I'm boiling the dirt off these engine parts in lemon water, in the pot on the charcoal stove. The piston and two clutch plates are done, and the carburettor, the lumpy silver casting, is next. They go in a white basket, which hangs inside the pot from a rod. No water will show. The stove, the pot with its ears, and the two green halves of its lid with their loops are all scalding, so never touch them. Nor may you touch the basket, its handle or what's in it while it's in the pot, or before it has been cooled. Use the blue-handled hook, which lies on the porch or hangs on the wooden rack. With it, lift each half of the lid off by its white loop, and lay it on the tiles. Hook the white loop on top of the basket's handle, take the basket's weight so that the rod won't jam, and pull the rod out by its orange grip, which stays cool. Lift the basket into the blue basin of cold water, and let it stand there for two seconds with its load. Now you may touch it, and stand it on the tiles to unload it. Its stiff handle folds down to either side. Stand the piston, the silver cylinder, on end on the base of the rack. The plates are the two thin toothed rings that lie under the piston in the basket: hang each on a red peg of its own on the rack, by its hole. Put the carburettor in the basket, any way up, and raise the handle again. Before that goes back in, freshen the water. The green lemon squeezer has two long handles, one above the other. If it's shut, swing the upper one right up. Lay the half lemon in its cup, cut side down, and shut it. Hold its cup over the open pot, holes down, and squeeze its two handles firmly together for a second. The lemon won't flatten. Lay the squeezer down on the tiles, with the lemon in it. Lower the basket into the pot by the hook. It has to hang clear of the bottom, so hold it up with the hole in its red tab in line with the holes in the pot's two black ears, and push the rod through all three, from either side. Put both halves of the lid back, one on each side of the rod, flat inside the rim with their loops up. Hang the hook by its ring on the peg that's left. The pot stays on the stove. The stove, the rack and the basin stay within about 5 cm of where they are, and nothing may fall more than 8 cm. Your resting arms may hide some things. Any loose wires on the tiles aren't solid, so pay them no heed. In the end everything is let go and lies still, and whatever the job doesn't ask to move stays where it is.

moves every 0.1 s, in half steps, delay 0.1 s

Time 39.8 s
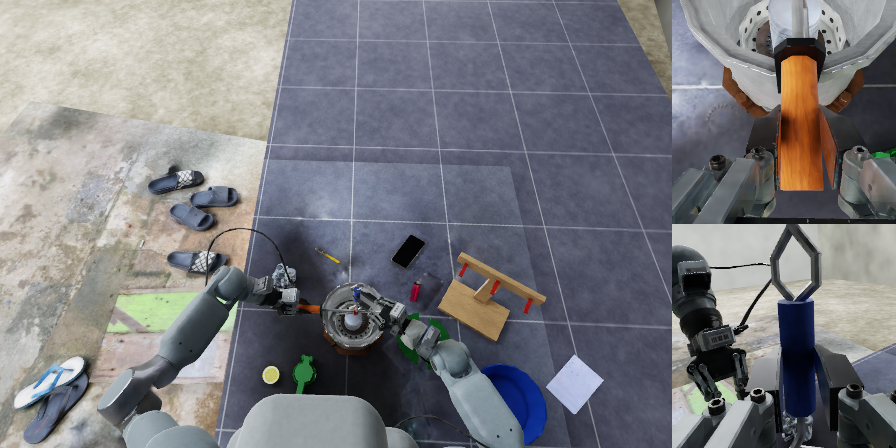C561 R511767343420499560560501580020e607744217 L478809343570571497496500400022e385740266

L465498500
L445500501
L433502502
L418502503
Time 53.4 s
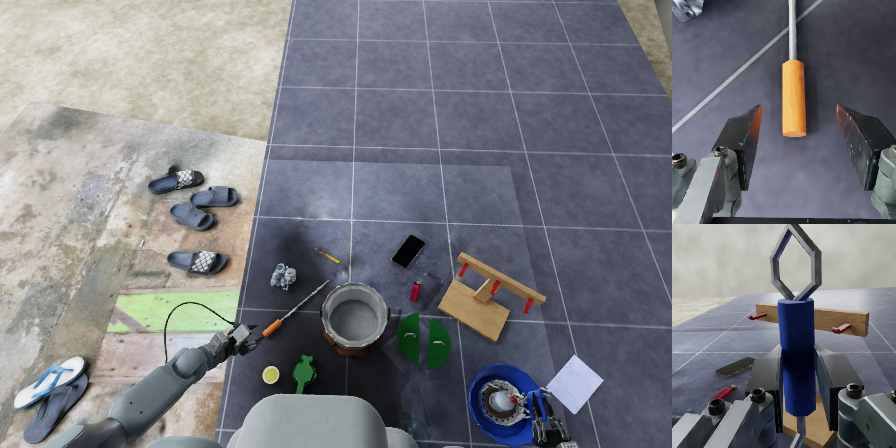C561 R634789282492496600600500508020e574741174 L432841334548573549568505427048e367726236

hold
hold
hold
hold
hold
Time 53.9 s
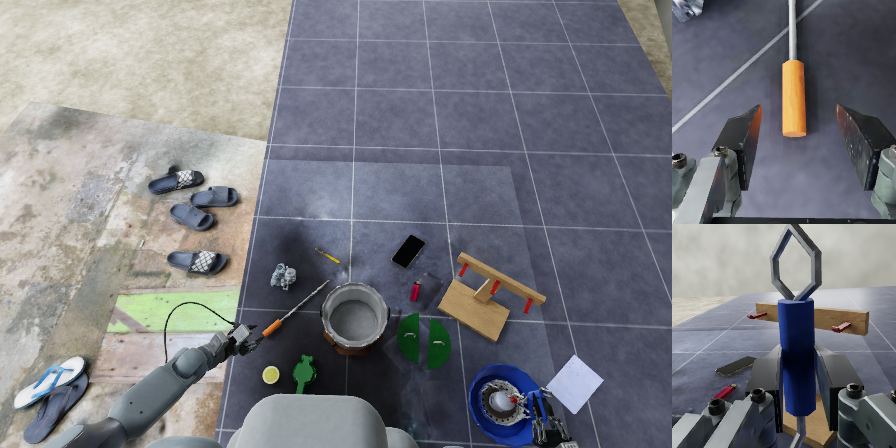C561 R634789281492497600600500508020e574740174 L432841334548573549568505427048e367726236

hold
hold
hold
hold
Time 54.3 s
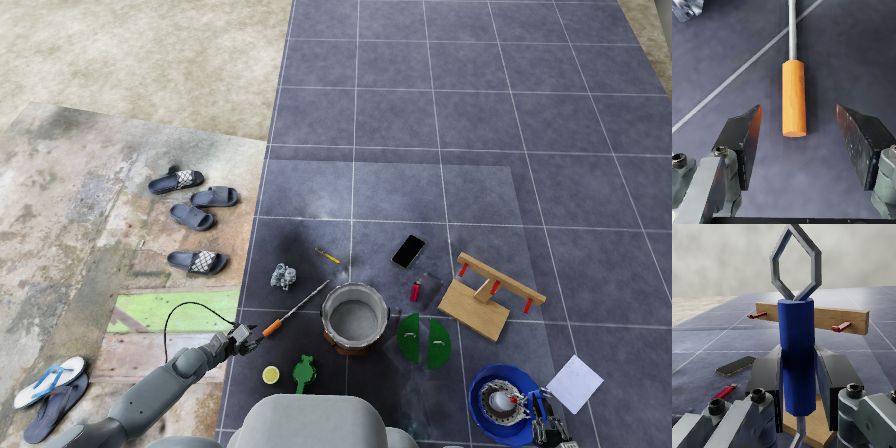C561 R634789281492497600600500508020e574740174 L432841334548573549568505427048e367726236

hold
hold
hold
hold
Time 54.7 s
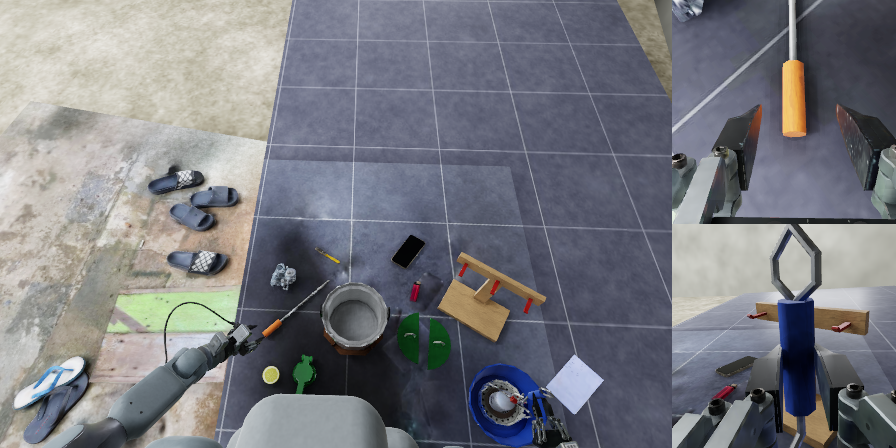C561 R634789281492497600600500508020e574740174 L432841334548573549568505427048e367726236

hold
hold
hold
hold
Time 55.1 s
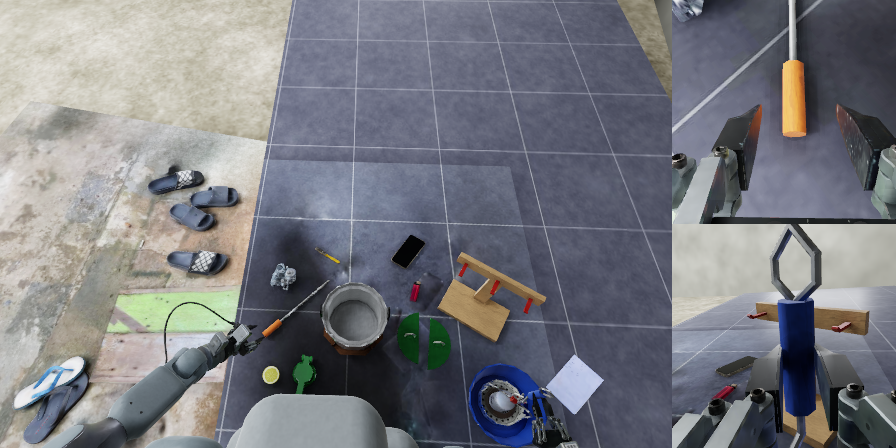C561 R634789281492497600600500508020e574740174 L432841334548573549568505427048e367726236

hold
hold
hold
hold
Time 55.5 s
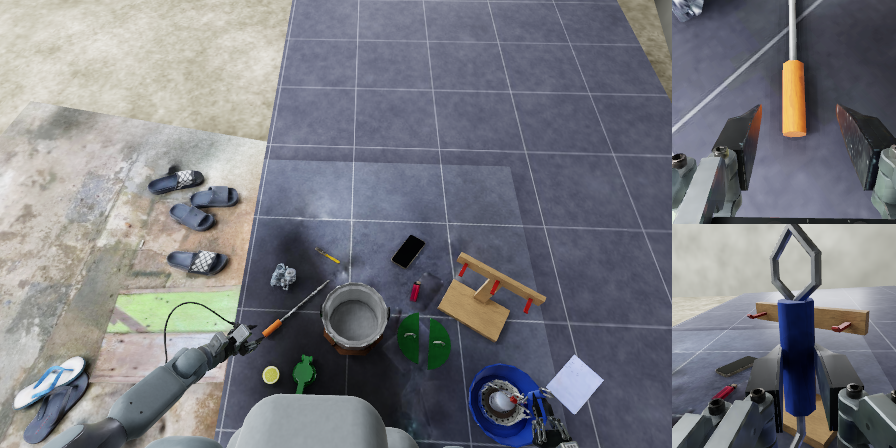C561 R634789281492497600600500508020e574740174 L432841334548573549568505427048e367726236

hold
hold
hold
hold
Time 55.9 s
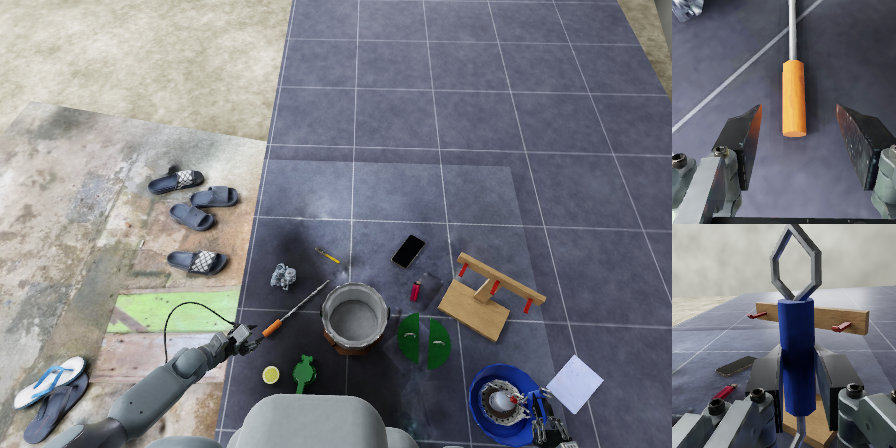C561 R634789281492497600600500508020e574740173 L432841334548573549568505427048e367726236

R500498500
R500492500
R500486500
R500474502
R502466501
R502454500
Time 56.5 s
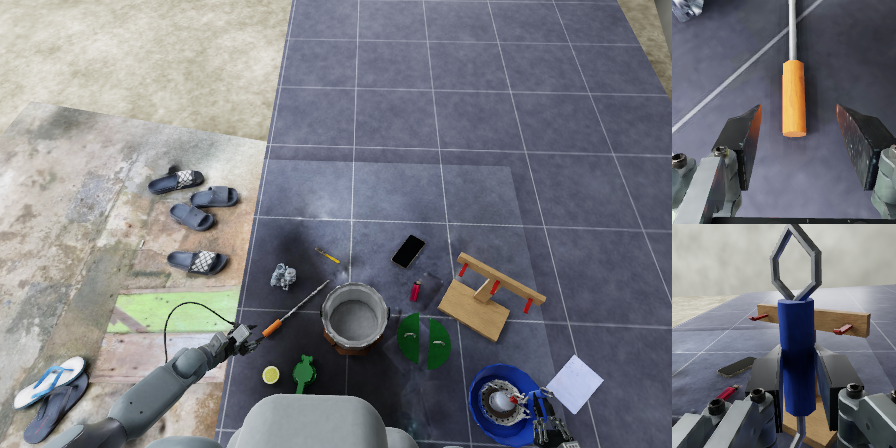C561 R634787281491497600600501509020e574739172 L432841334548573549568505427048e367726236

R502446500
R499426502
R497414505
R482414504503496497490
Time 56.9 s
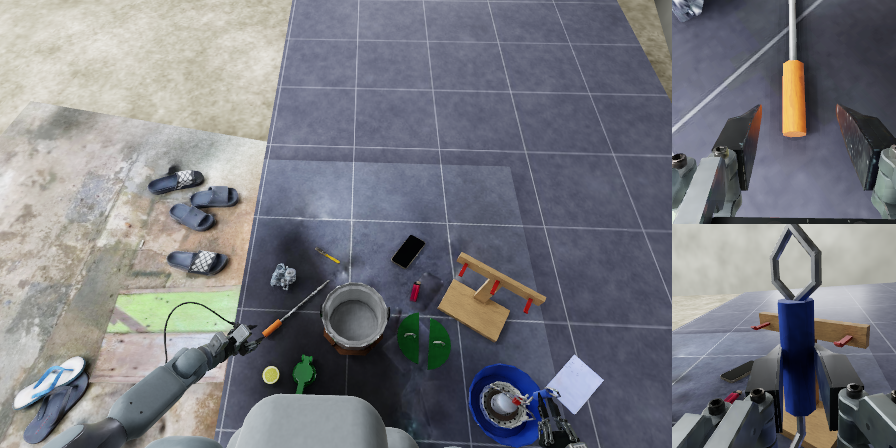C561 R633778281491499600600502509020e572734167 L432841334548573549568505427048e367726236

R472414505503492495490
R458422504503486495490
R450428504503484495490
R433442504501480496490
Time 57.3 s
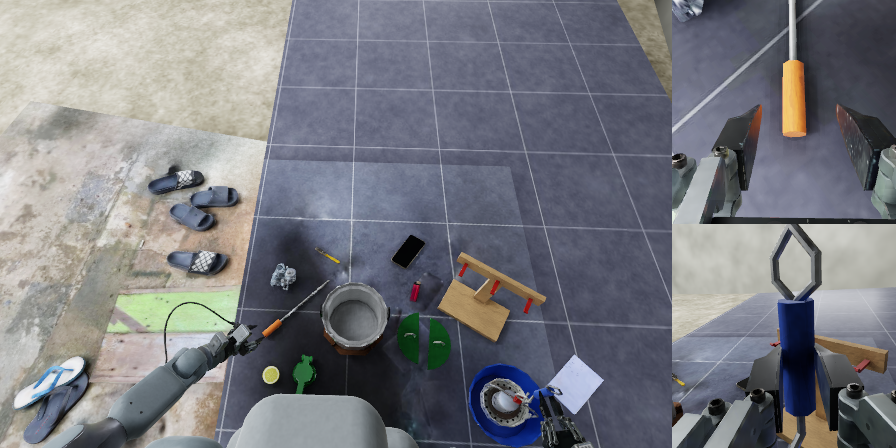C561 R627766280485500599599501515020e571726161 L432841334548573549568505427048e367726236

R422448502503476495490e515450478
R410462503501470496490e524450482
R401476505499466496490
R397484506501464496490
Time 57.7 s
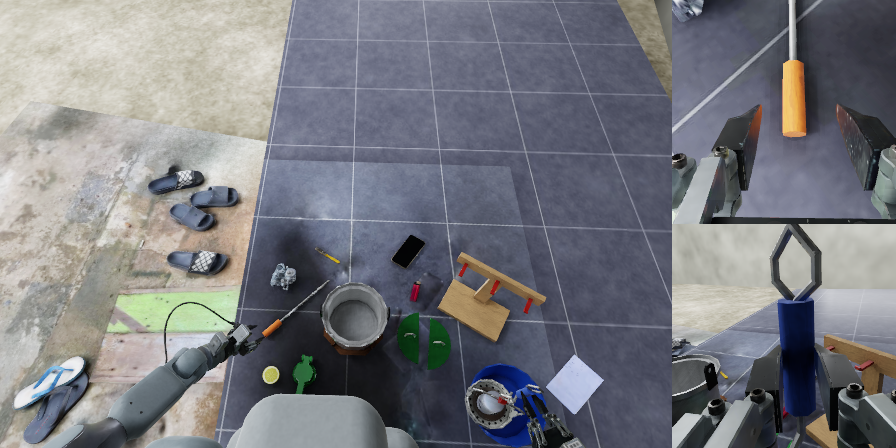C561 R610759280467502594594499533020e574718157 L432841334548573549568505427048e367726236

R399486508501464494490
R401490509501462494490e547472505
R401492509501462496490e556470511
R402496511499462496490
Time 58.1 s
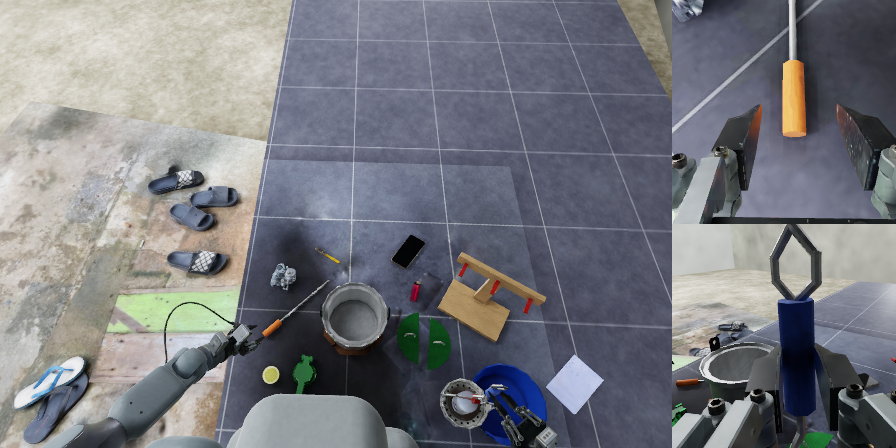C561 R590759280444505583583497556020e580714158 L432841334548573549568505427048e367726236

R403498509499462496490
R404496511501462496490
R406496512501462496490e569486537
R407496514501460498490e579482545
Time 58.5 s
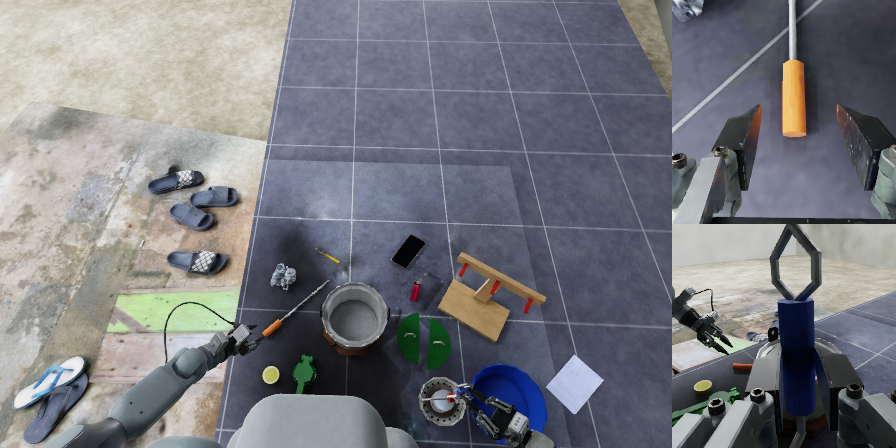C561 R571761281424510565565496576020e590711163 L432841334548573549568505427048e367726236

R406500510499460496490
R406500510501462496490
R407496514501462498490
R407500514501462498490e580494584
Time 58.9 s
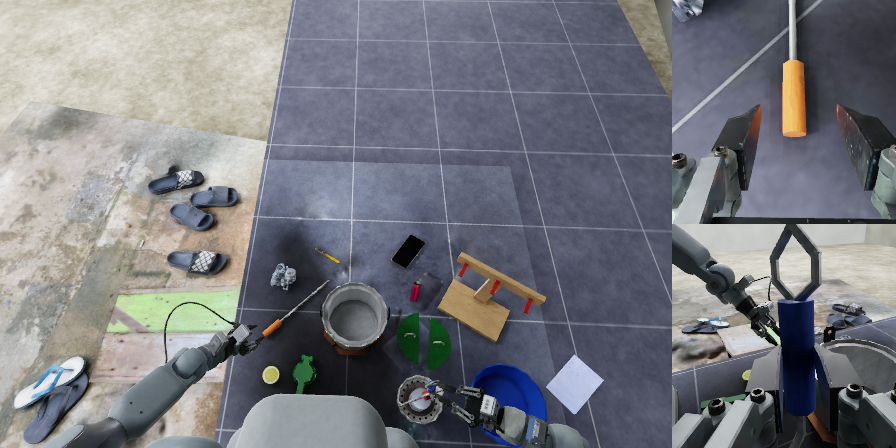C561 R553764281410514541541497591020e605710173 L432841334548573549568505427048e367726236

R408502512501462498490e585490599
R409508505500460498490
R414512508500462498490
R422520510500464498490
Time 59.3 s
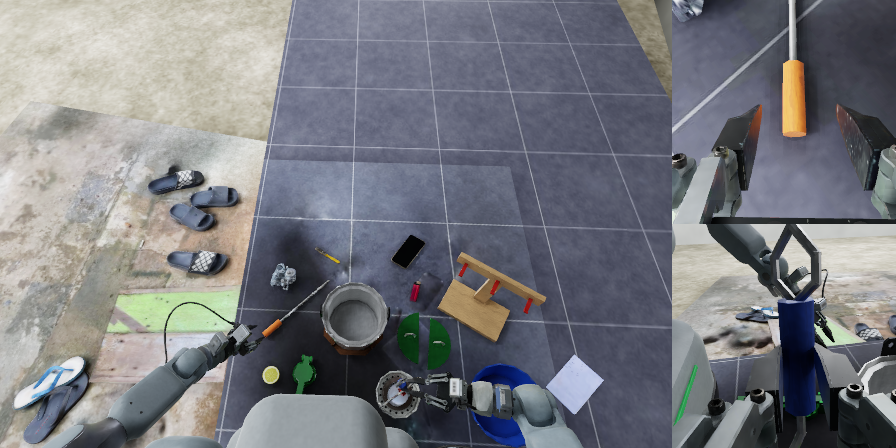C561 R536767282403518515515498599020e619711192 L432841334548573549568505427048e367726236

R429528511500466498490e529538612
R439538511500472498490e510550594
R449542510500476500490
R459544508500480502490
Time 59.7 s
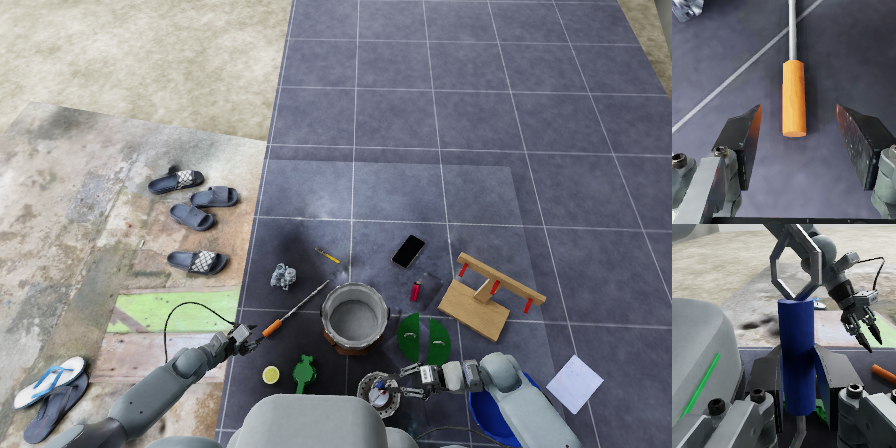C561 R523776282402521492492500600020e623719212 L432841334548573549568505427048e367726236

R466544512500484502490e481552556
R476544512500490500490e490530552
R486546510502492500490
R489538507
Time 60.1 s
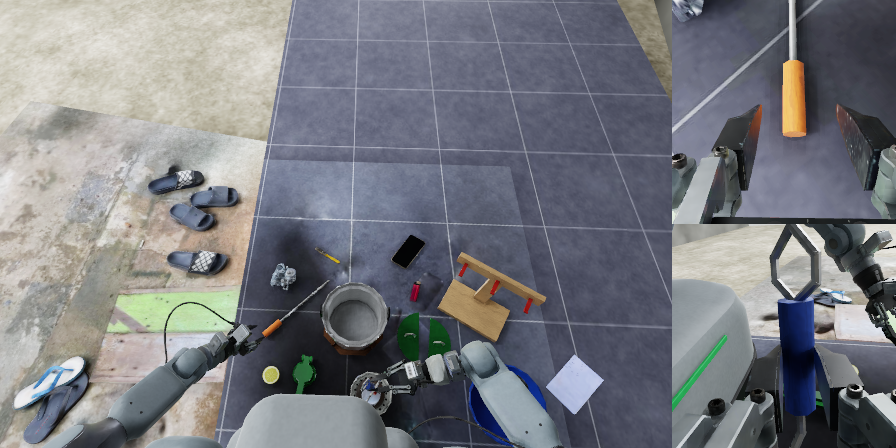C561 R518786282404521482482501598020e620729221 L432841334548573549568505427048e367726236

R494530508e497510523
R498524507e506496525
R501524504
R499516504
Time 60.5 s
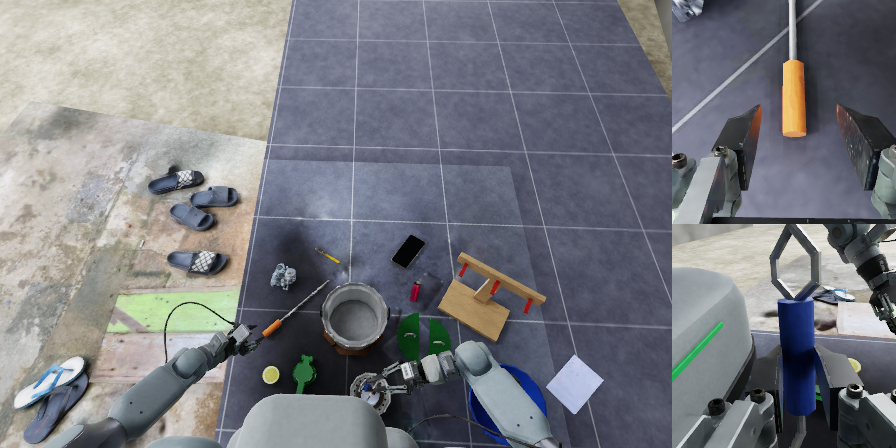C561 R517793283404521481480500598020e618732225 L432841334548573549568505427048e367726236

R499512504
R499506502e508492517
R499504502e510486518
hold
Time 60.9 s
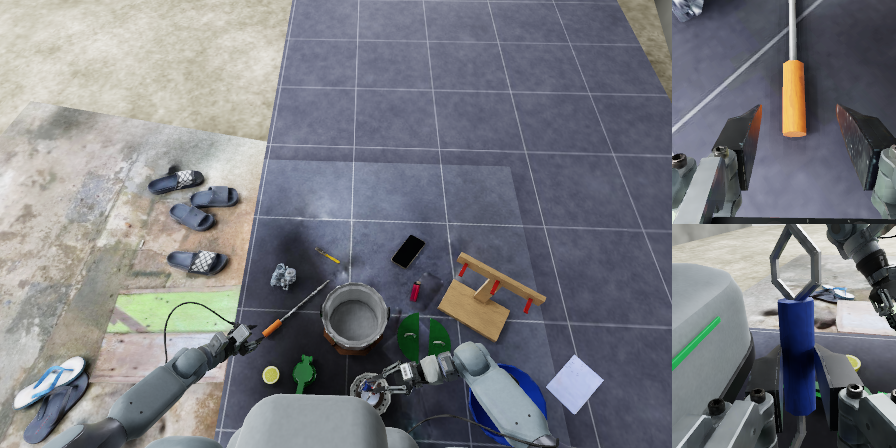C561 R517795283404521481481500598020e618732227 L432841334548573549568505427048e367726236

R499498504
R499496504
R499498504
R499498504
R499498504
R499498504
R499498504
R499496502
R499496502
R499498502
R499498502
R499498502
R497494503
R496492501
R496490501
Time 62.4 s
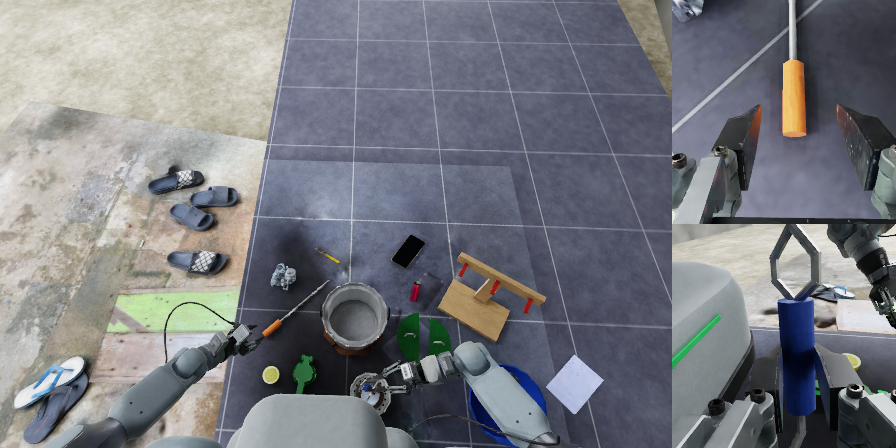C561 R517795283404521481481500598020e619731228 L432841334548573549568505427048e367726236

R498490500502498501490
R498492500e508490508
R499496502e506490509
R507498496
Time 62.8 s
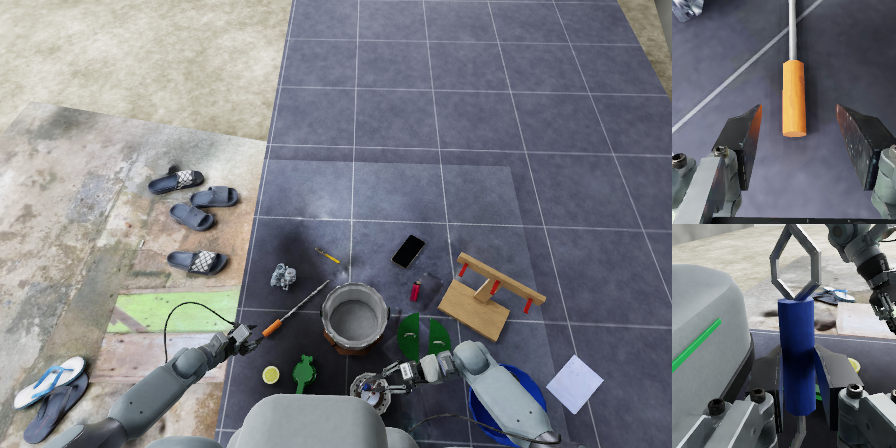C561 R516794283404520480480499598020e620730228 L432841334548573549568505427048e367726236

R514498490
R530500480
R539500472
R534502478
